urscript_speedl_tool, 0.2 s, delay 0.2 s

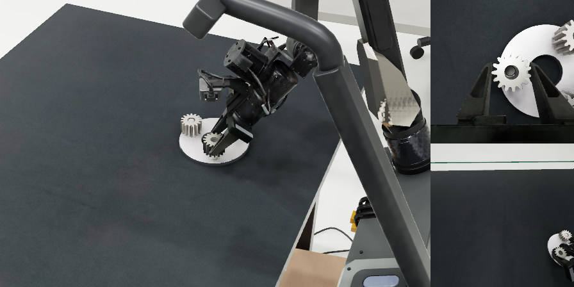R -4 794 934, -63 78 -2, -3 0 100, 41. Camera 841, 0 65 76, 100 0 0

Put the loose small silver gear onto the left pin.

speedl(in_tool([-0.008, 0.000, 0.023, 0.00, 0.09, 0.00]), a=5)
rq_move(255)
